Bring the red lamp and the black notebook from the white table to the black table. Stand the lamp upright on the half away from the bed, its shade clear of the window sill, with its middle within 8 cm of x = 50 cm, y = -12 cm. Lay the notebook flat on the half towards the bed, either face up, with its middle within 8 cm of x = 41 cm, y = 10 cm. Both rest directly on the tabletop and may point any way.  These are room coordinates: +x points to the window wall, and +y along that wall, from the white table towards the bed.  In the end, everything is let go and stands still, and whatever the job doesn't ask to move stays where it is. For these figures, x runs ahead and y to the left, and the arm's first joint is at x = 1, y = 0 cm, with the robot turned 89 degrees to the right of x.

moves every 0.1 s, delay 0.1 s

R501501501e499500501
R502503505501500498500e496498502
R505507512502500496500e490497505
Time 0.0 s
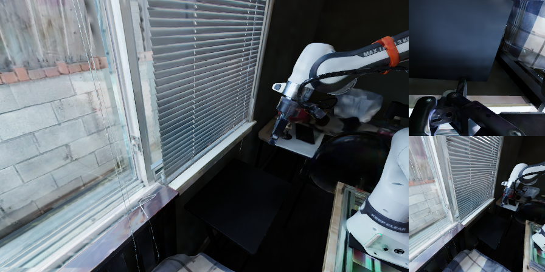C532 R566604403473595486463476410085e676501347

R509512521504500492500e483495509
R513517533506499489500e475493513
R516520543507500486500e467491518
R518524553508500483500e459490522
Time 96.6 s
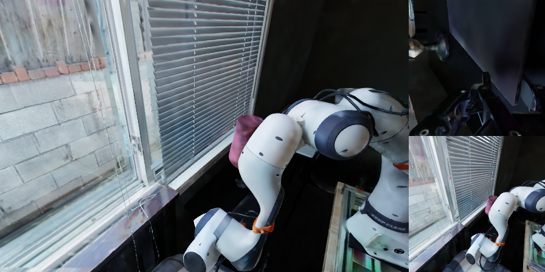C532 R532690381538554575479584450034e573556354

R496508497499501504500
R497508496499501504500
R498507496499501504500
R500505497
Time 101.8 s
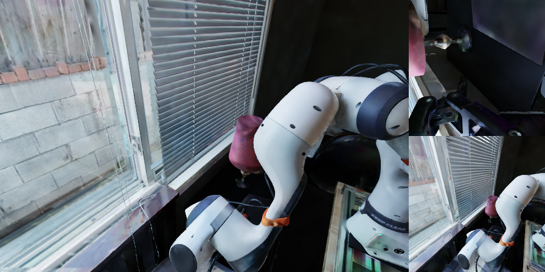C532 R525662368537556574476583450085e581540347

hold
hold
hold
hold
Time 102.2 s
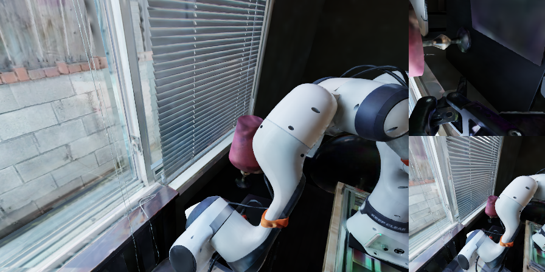C532 R525663368537556574476583450085e580540347

hold
hold
hold
hold
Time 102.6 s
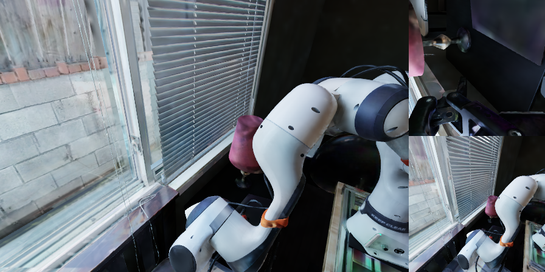C532 R525663368537556574476583450085e580540347

hold
hold
hold
hold
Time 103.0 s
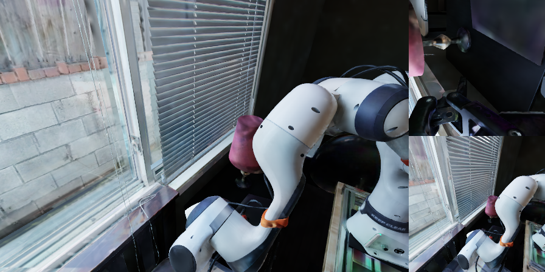C532 R525663368537556574476583450085e580540347

hold
hold
hold
hold
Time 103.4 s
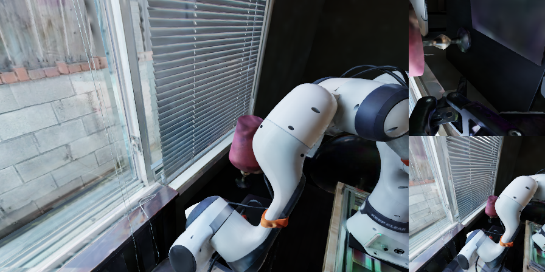C532 R525663368537556574476583450085e580540347

done
